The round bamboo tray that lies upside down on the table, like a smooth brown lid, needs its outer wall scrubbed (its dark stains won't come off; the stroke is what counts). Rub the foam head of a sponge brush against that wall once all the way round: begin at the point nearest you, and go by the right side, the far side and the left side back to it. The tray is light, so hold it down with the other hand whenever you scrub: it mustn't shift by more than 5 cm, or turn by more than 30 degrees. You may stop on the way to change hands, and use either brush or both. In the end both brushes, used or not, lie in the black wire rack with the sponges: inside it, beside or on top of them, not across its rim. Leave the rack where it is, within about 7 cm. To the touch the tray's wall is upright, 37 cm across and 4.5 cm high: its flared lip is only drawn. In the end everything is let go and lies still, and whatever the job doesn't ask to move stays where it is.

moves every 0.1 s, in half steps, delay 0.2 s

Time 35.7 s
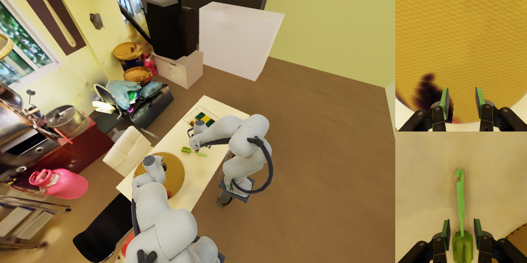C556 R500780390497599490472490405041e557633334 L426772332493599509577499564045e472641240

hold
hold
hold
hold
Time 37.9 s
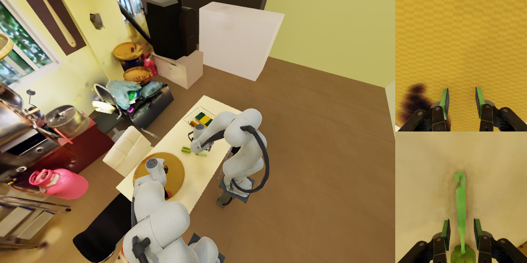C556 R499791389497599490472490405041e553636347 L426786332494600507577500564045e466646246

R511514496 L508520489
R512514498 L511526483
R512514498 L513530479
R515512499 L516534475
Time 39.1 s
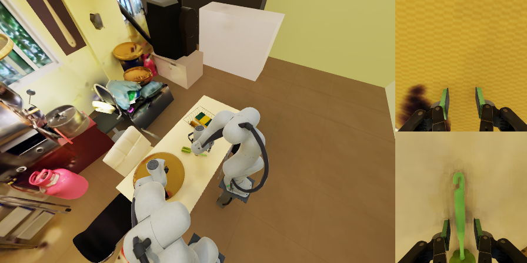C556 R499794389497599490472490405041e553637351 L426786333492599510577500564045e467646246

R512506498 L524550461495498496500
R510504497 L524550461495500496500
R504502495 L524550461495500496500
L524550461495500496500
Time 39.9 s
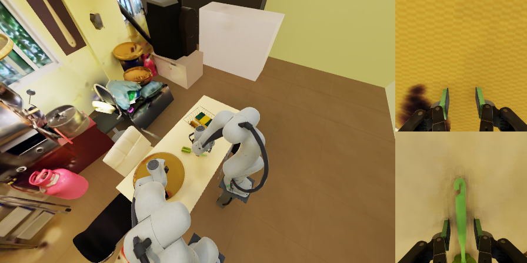C556 R501795389497599490472490405041e553637351 L426785333491599510577500564045e467646246

L524550461495500496500
R501498502500500500460 L524550461494500494500
R501498502500500500460 L524550461494500494500
R501498502500500500460 L524550461494500494500
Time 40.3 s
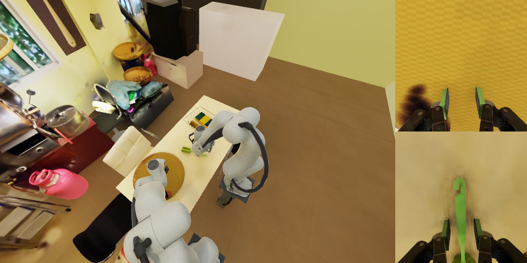C556 R501795389497599490472490405040e552637351 L426785333491599510577501564045e467646246

R500498500500500500476 L524550461494500494500
R500498500500500500492 L524550461494500494500
L524550461494500494500
L524550461494500494500
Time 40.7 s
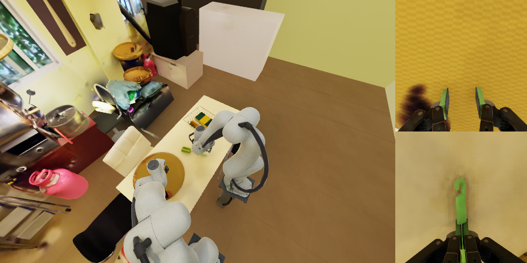C556 R501795389497599490472490405005e553637351 L426785333491599510577501564045e467646246

L524550461494500494500
L524550461494500494500
L524550461494500494500
L524550461494500494500
L524550461494500494495
R505468504500496500496 L527554458494500494500
R508438507501490502496 L530558454494500494500
R511418508500488500496 L528562448494500494500
R528406517504476500496 L531568444494500494500
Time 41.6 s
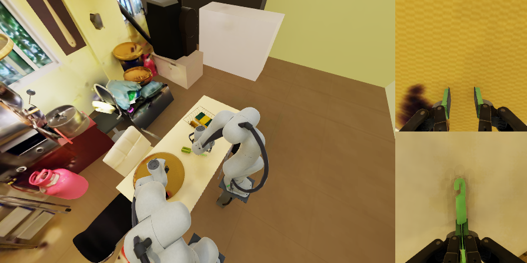C556 R501794389497599490473489404005e553636350 L427785333491599510577500564041e467645246

R544404526506464499496 L533574441494500494500
R540428519504470500496 L535574440494500494500
R528444485504466500496 L537580434492500493500
R511454449504460500496 L541584429491500491500
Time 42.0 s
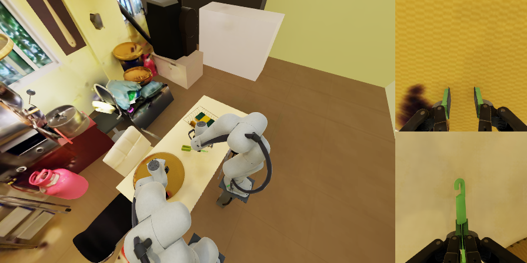C556 R503783392498600491486491401004e557633337 L427785333490599512577500564041e467645245

R491464421505454502496 L541584429488500491500
R477466405505452502496 L541586429488500491500
R484474425505464502496 L541586429488500491500
R482476426505464502496 L541586429487500489500
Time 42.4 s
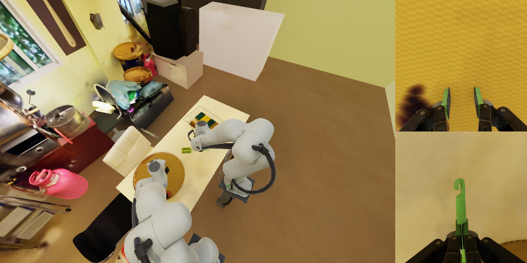C556 R503777387499600493507493401004e560633326 L427785333489598514577500564041e468645245

R479478425505460502496 L541586429487500489500
R482484439503468501496 L541586429487500489500
R477484433504466500496 L541586429487500489500
R474484428504460500496 L541586429487500489500
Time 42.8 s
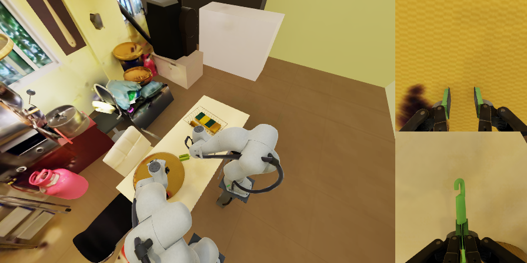C556 R499775376499600496528496404004e564633317 L427785333489598514577500564041e468645245

R480486438502468499496 L541586429487500489500
R477484433502464499496 L541586429487500489500
R474482428504460498496 L541586429487500489500
R479484441502468499496 L541586429487500489500
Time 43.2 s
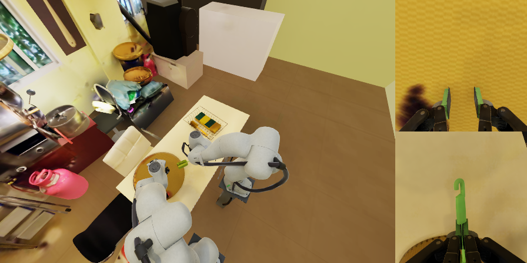C556 R494774367500600498545498411004e567634313 L427785333489598514577500564041e468645245

R474484432502466499496 L541586429487500489500
R468482426504460498496 L541586429487500489500
R473482439502468499496 L541586429487500489500
R468482433502464499496 L541586429487500489500
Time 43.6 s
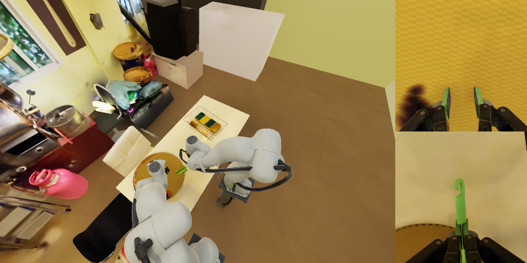C556 R490773358501600500561499421004e569634310 L427785333489598514577500564041e468645245

R463480429501460497496 L541586429487500489500
R470482441501466497496 L541586429485500490500
R467496436503464496496 L541586429485500490500
R463512433503458496497 L541586429487500489500
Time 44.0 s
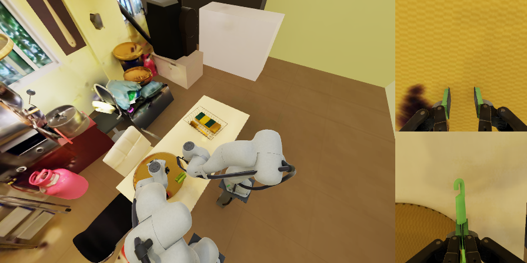C556 R486772348501600502575501434004e571634309 L427785333489598514577500564041e468645245

R471514447503466496496 L541586429487500489500
R471540456500472496496 L541586429487500489500
R473560467498478496496 L541586429486500487500
R473574472496480497496 L541586429486500487500
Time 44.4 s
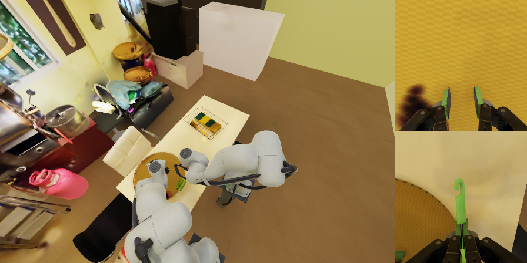C556 R483772340501600505585502448004e570635308 L427785333488598514577500564041e468645245

R478566476494488497496 L541586429486500487500
R482562480494496497496 L541586429486500487500
R482554485494500497496 L541586429486500487500
R482546487495502498496 L541586429486500487500
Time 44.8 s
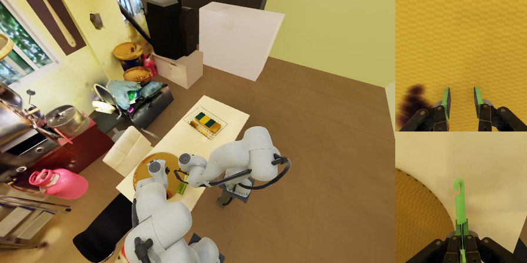C556 R481780337502600508591502458004e563634314 L427785333488598514577500564041e468645245

R481540486493502499496 L541586429486500487500
R481532486492502502496 L541586429486500487500
R480528484492504502496 L541586429486500487500
R480522484494516501496 L541586429486500487500
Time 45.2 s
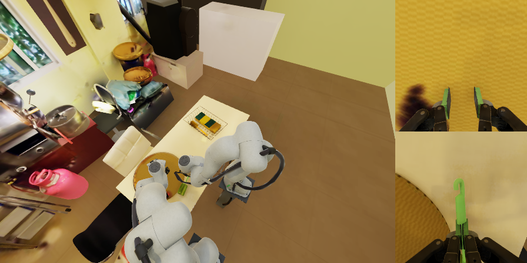C556 R481786338503600508591501458004e555634321 L427785333488598514577500564041e468645245

R482520485494528501496 L541586429486500487500
R480516484494538501496 L541586429486500487500
R480514484494542501496 L541586429486500487500
R479514487495542503496 L541586429486500487500
